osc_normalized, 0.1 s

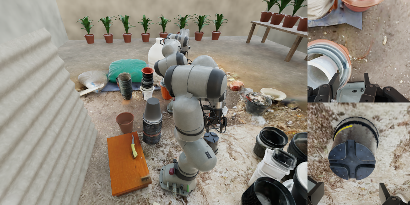R 184 -73 174, 7 -38 -92, 98 18 0, 88. L -60 591 331, -1 3 -100, 100 9 -1, 43. Camera -121 -803 932, -11 79 -60, 99 14 0

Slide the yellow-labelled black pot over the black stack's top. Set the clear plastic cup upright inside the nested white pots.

[0.000, 0.000, 0.000, 0.000, 0.000, 0.000, -1.00, -0.154, -0.067, -0.021, -0.003, -0.006, 0.155, 0.00]
